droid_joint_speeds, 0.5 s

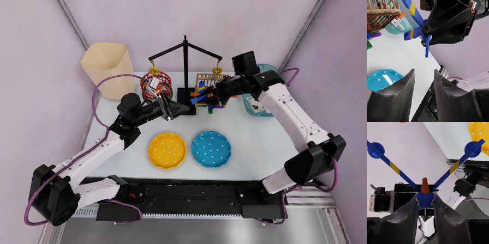R joints 23 91 92 -51 -35 82, 307 -37 312, 28 75 -61, -60 -36 -71, 17. L joints -30 68 45 20 30 -45, 267 25 305, 50 -87 -2, -60 -36 72, 24. Camera -123 9 849, 51 3 -86, 1 -100 -3

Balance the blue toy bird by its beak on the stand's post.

[0.00, 0.00, 0.00, 0.00, 0.00, 0.00, 1.00, -0.08, 0.17, 0.13, 0.02, -0.09, 0.02, 0.73]
